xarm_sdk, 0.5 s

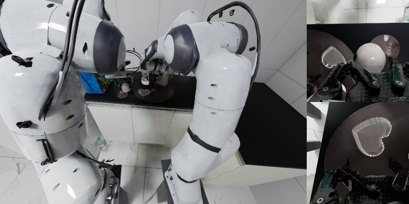R 592 -103 46, 0 14 -99, 99 14 2, 88. L 570 100 86, -3 -18 -98, 16 97 -18, 65. Camera -114 8 611, 69 -14 -71, -13 -99 7
right.set_servo_cartesian([592.2, -102.7, 45.8, 179.1, -8.2, 98.0])
right.set_gripper_position(850)
left.set_servo_cartesian([569.6, 99.8, 86.0, -169.5, -0.2, 170.3])
left.set_gripper_position(632)

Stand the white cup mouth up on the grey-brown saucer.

right.set_servo_cartesian([573.9, -134.3, 71.6, 176.9, -25.1, 96.1])
left.set_servo_cartesian([560.3, 39.9, 104.2, -153.0, -0.1, 170.1])
left.set_gripper_position(239)
